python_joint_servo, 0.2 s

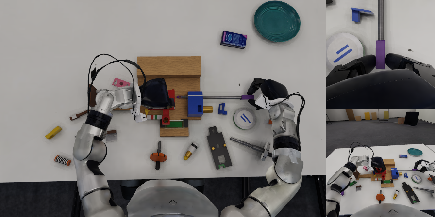R joints -45 -58 74 50 20 -7 7, 373 -275 39, -1 50 -86, 100 2 0, 13, tips -19 70 118, -18 99 118, -53 46 56. L joints -49 30 -43 41 41 -57 -11, 325 48 85, -3 1 -100, 0 -100 -1, 20, tips 7 70 122, 12 105 121, 51 52 62. Camera 147 23 832, 22 1 -98, 3 -100 0
right.servo_j([-0.784, -1.017, 1.286, 0.878, 0.348, -0.123, 0.125])
right.gripper.move(0.013)
right.move_thumb(-0.019, 0.070, 0.118)
right.move_index(-0.018, 0.099, 0.118)
right.move_middle(-0.053, 0.046, 0.056)
left.servo_j([-0.862, 0.529, -0.757, 0.707, 0.710, -1.004, -0.199])
left.gripper.move(0.020)
left.move_thumb(0.007, 0.070, 0.122)
left.move_index(0.012, 0.105, 0.121)
left.move_middle(0.051, 0.052, 0.062)

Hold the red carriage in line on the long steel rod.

right.gripper.move(0.000)
left.servo_j([-0.861, 0.532, -0.756, 0.701, 0.705, -1.003, -0.199])
left.gripper.move(0.000)
